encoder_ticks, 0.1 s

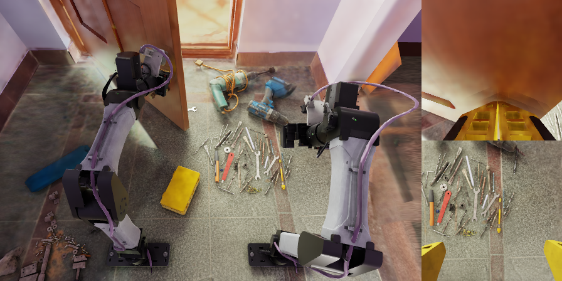R joints -12 78 97 -84 -6 -11, 273 -271 301, 44 1 -90, 1 -100 -1, 94. L joints -2 97 92 -19 21 9, 508 149 328, 84 -40 -38, -43 -90 0, 0. Camera -93 8 873, 53 -1 -85, 0 -100 2
1915,2930,3148,1094,1982,1920,94,2021,3153,3100,1829,2288,2149,0

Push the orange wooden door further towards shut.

1915,2930,3148,1094,1982,1920,94,1997,3195,3152,1840,2262,2132,0
